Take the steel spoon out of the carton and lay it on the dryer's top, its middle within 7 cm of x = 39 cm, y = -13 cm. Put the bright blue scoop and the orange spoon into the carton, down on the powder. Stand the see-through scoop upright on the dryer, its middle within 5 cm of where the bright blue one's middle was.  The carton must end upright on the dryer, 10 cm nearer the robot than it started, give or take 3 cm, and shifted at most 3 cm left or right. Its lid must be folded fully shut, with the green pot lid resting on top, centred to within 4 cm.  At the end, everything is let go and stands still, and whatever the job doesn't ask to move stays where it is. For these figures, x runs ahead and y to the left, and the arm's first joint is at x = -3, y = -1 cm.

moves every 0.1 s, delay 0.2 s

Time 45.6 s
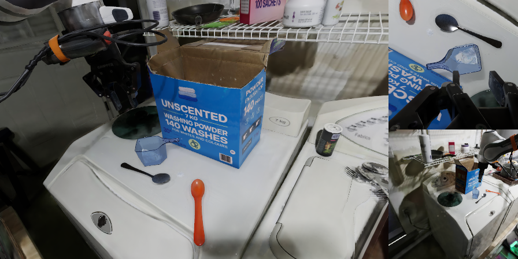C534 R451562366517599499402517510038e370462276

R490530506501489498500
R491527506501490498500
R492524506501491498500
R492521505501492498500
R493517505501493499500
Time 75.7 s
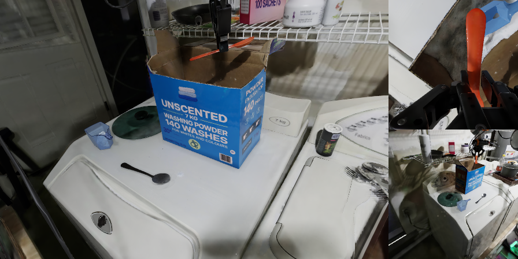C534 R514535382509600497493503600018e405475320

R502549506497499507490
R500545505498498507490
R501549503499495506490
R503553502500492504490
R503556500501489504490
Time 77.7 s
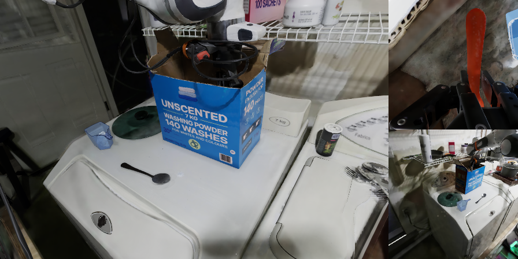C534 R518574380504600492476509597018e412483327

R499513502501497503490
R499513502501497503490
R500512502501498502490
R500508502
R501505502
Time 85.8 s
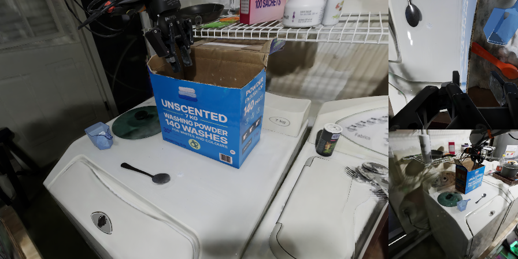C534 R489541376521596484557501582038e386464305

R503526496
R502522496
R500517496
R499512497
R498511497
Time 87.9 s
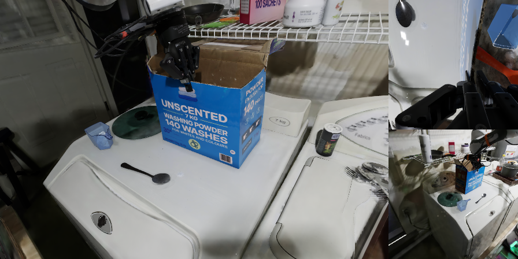C534 R493554374522596485557500582006e389465307

R496503497
R496503497
R496503497
R496503497
R496503497
R496503497
R496503497
R496503497
R496503497
R496503497
R497498497
R497491497
R495486494
R493481491
R489478486
R485477480
R481475475
R476475469
R473474465
R472473462
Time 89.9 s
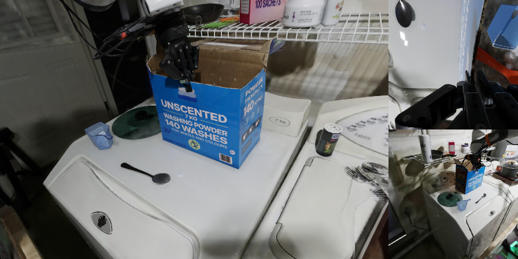C534 R492554373522597486556499583006e387464305

R472473461
R473474462
R473473462
R474472463
R475472463
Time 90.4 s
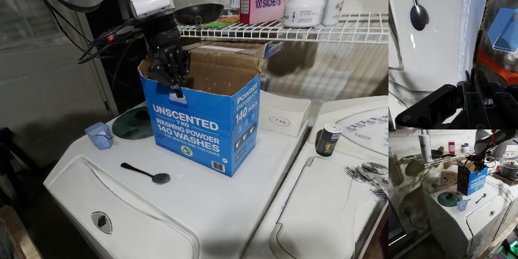C534 R486555366520597487556500583006e384463299

R476472463
R480469468e476498463
R477467464498502498495
R477467464498502498495
R480468467498502498495
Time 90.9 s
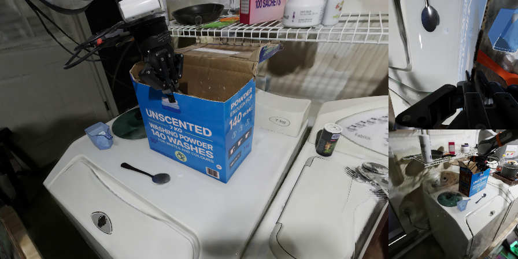C534 R481555361520597487555500584006e380462293

R484469473498502498495
R487471476498503497495
R489470477498503497495
R489470477498503497495
R488470476498503497495
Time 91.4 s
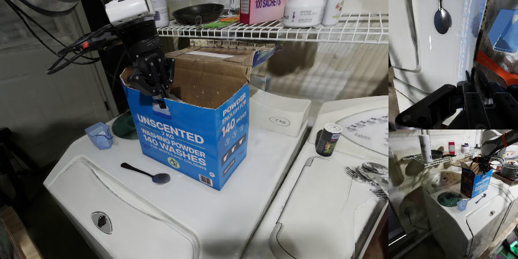C534 R477555357519597487555500584006e377461287

R489468476498503497495
R490468478498503497495
R490467479498503497495e483501477
R490465479498503497495
R491464480498503497495
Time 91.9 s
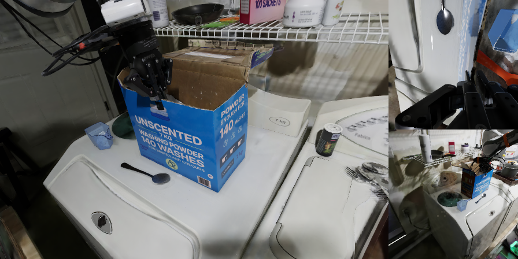C534 R476555355519597487554500584006e376461286

R500500500500500500495
R500500500
hold
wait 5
R500500501500500500528
R500500501500500500528
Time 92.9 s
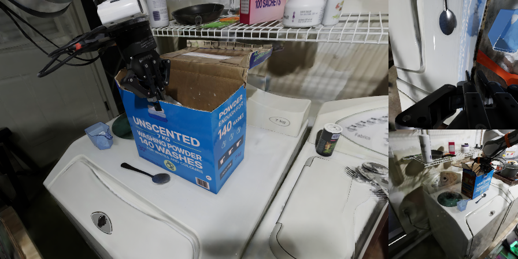C534 R475555354519597487554500584006e375461285

R501499501500500500526
R502497502500500499516
R503495502500500499508
R502495502
R502495501
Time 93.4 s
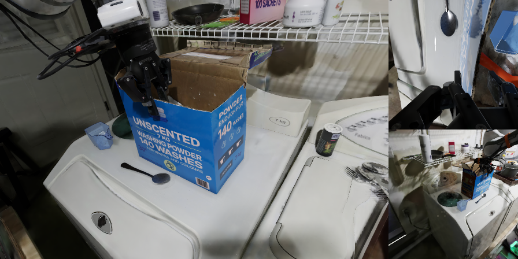C534 R475556354519597487554500584034e375461285

R502496501
R502496500
R501498499
hold
hold
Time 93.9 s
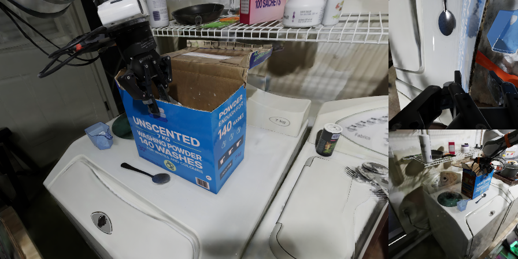C534 R475555355519597488554500584034e375461285

R495476501498500498500
R489453503497499495500
R482434511496499492500
R475424519495498489500
R470431533493498487490
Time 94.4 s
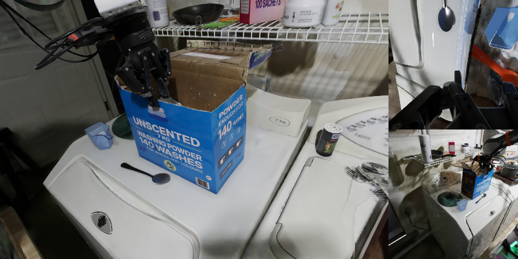C534 R475546356523596486552500585034e374461283

R469442544492498485490
R473458547492499485486
R478471545492499487493
R484478542492500488495
R491487532494501492500
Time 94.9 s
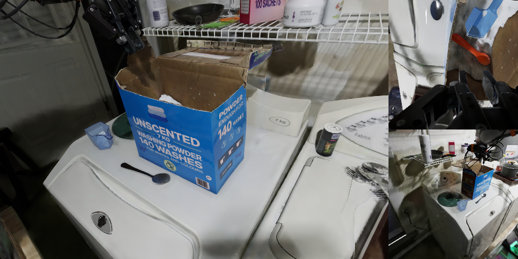C534 R463523371542589482547496588016e369462282

R492487534494501492493
R491485536493500492493
R488482541493500490495
R488486536494500492500
R490490539494500491493
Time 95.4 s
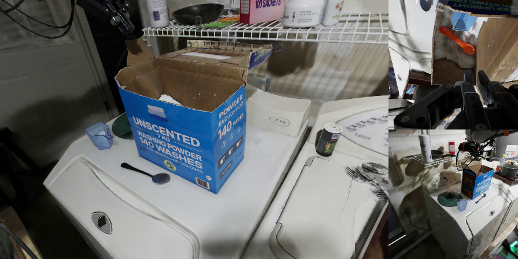C534 R459516382553582477544496589009e370461289

R493493542493499491493
R493494548493499489500
R494498541494500492500
R498505544494500491500
R503511545493500490500
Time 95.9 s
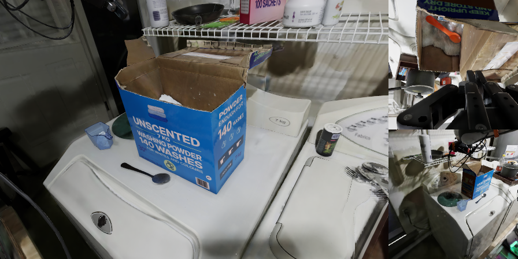C534 R455510396564572475541496591002e373462299

R506514550493499489490
R504515543494500492498
R506520543494500492498
R509523543494500492500
R512526545494499490500
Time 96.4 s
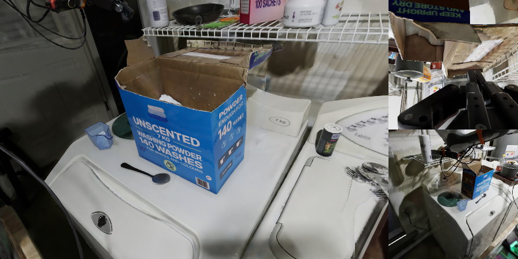C534 R456513410574561472538497593000e376464313

R509525538495500493500
R510528538495500493500
R512529539495500493500
R514532541494499492500
R511529534495500494500
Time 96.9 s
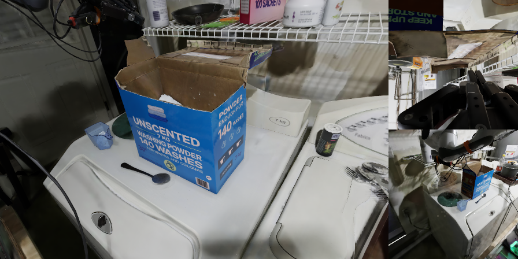C534 R460519423582550471535498594000e380470326

R514536528496500495500
R518540523497501496500
R522543519497501497500
R520539516
R518537513
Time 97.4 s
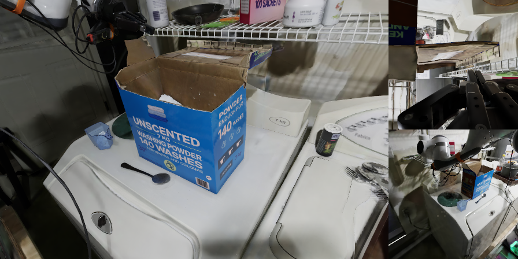C534 R465529431586541469534500594000e383476336

R516535511
R515532509
R514530508
R513527507
R512525506
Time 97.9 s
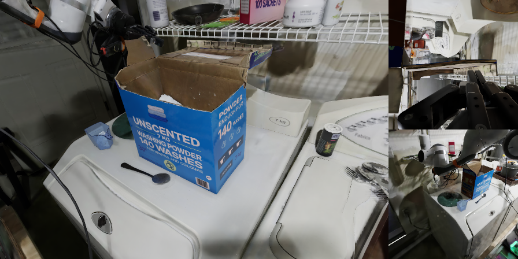C534 R470538433586539468535501594000e385480341

R511524506
R511523506
R510523505
R510523505
R509522505
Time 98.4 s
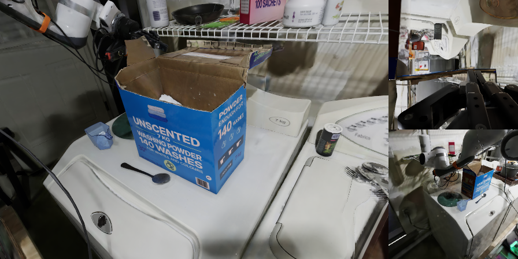C534 R472541433586539468535501594000e386481343

R507519505
R506517505
R505516505
R505515505
R505515505
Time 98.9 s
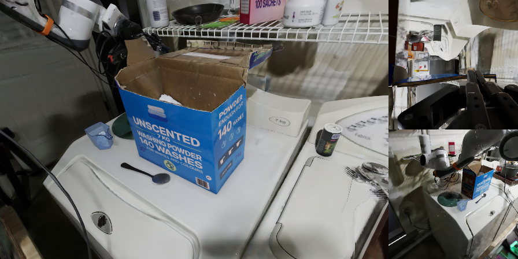C534 R473543433586539468535501594000e387482343

R505514504
R503510503
R501505502
R499501502
R498499501
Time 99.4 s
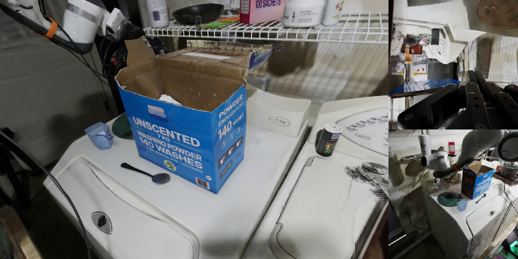C534 R475547434586540469534501594000e388483344

R497498500
R498499499
R499500498
R499500497
R499500497
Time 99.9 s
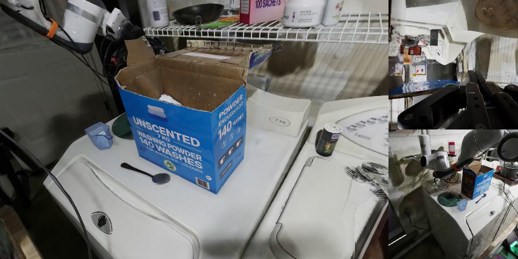C534 R475547435586541469534500594000e389483344

R499500498
R499500498
R499500498
R499500498
R499500498
R499500498
R499500498
R499500498
R499500498
R499500498
R512505493
R525511488
R524510489
R531514488
R536516490
R529512494
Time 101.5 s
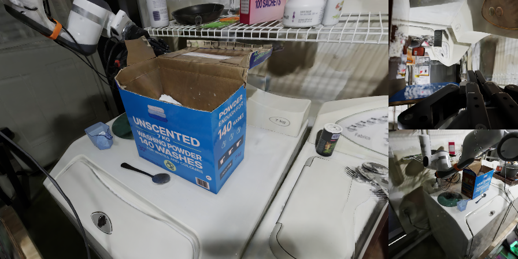C534 R480550430585541466536502593000e390483343

R526497497501498498500
R523482500501497497500
R516464504501497497500
R511449505500496498500
R505440503500496499500
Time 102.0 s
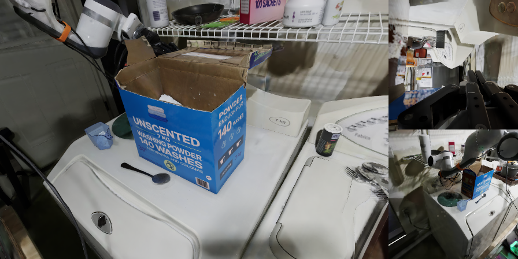C534 R488550426584542465538501592000e392483342

R501436498499497499500
R495437490
R490439484
R484444476
R479449471
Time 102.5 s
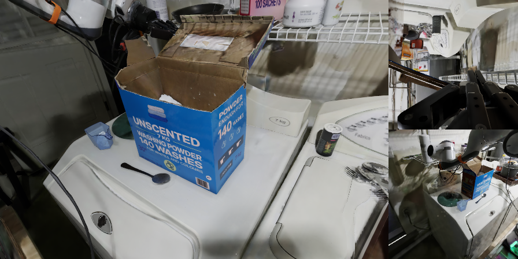C534 R488530426585541468536499593000e390478336

R475457465
R472464461
R476475466
R475481463
R473486460
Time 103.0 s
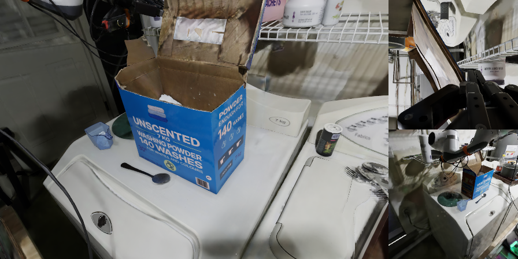C534 R481515417585541468536499593000e384471326

R476490464
R474493461
R471497458499499501500
R475499464
R474504461502499504500
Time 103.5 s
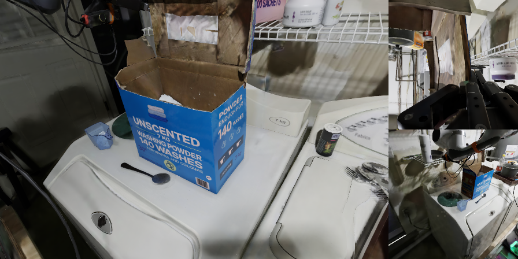C534 R473511406585541467536501593000e379465315

R472508459503499507500
R478508466504499507500
R478513467506498511500
R479519468508498516500
R483524470509497521500
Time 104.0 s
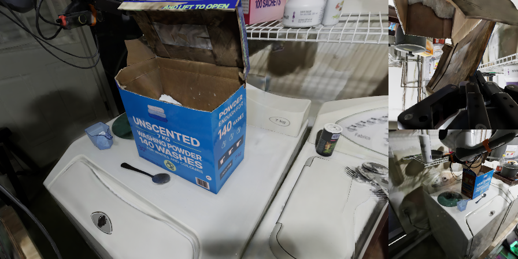C534 R464513394581548467537501593000e374462302

R487524471510497524500
R492524473510496525500
R495524475511496525500
R500526476511496525500
R503527476511497525500
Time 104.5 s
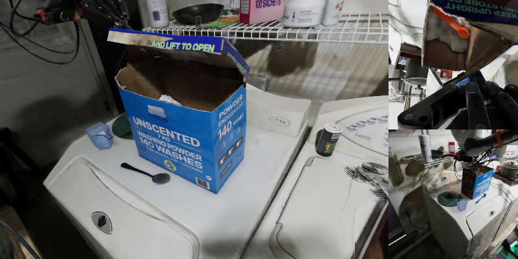C534 R458522384563573473538502593000e371461291

R506527478510497522500
R507526481509497518500
R507523485507497514500
R505517490506497510500
R505514493505497507500
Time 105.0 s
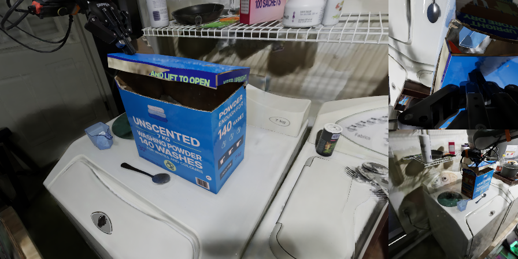C534 R460531375541589482537502593000e372461284

R505512494504498505500
R505511495504498504500
R506510495503498503500
R506509495503498502500
R506509494503498502500
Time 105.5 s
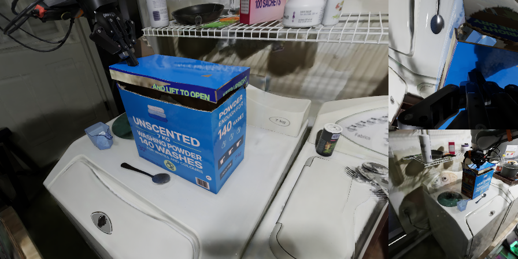C534 R460536373534593484536503593000e372462282

R506508495504498502500
R506506496504498502500
R505503497503498501500
R505503498503498501500
R504503499
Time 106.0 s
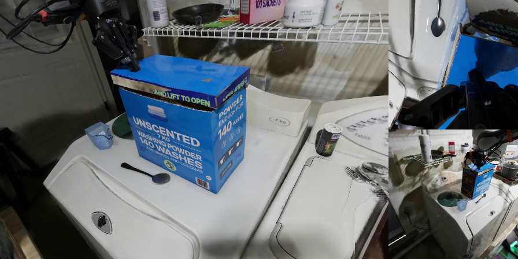C534 R461538371532593485536502593000e372462282

R504503499
R504503499
R504503499
R503503499
R502503499
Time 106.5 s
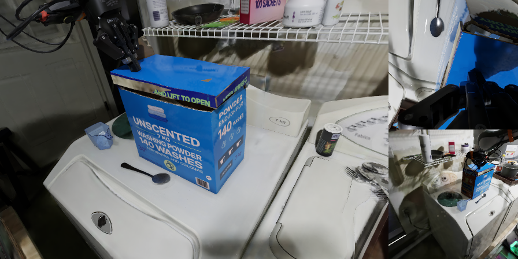C534 R462538371532594487535501594000e372462281

R501503499
R501503500
R500503500
R500502500
R500502500
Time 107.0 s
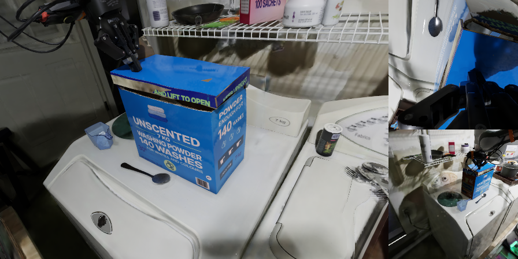C534 R462538371532594489534500594000e372462279

R497480497
R493457494
R478446503500501502500
R464438514500501503500
R454453525500501504500
R453470532500501504500
R455484533500502504500
R469491524499504503500
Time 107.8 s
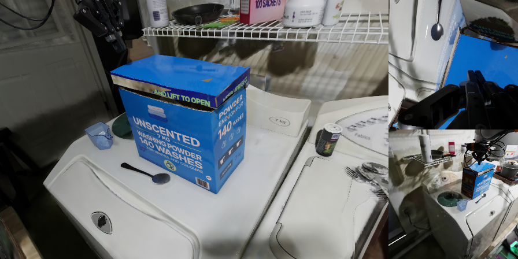C534 R451524375528596491533499595000e370462278

R471493525499504503500
R469493528499505503500
R464493533499505504500
R470492527499505503500
R472496529499505503514
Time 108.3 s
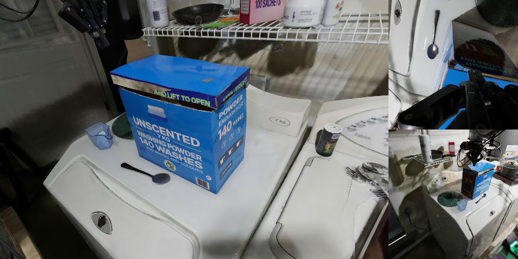C534 R440525384523597494532498595000e371462280

R472501531499505503505
R469505536499505504500
R476502530499505503494
R481509532500504503510
R486516534500504503510
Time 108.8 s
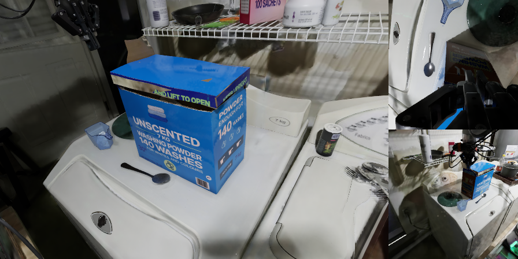C534 R430529394518598494533500594005e372461286

R488522538501504504507
R491516532501504502500
R496521531501504502513
R500524530501504502513
R502530531501504502509
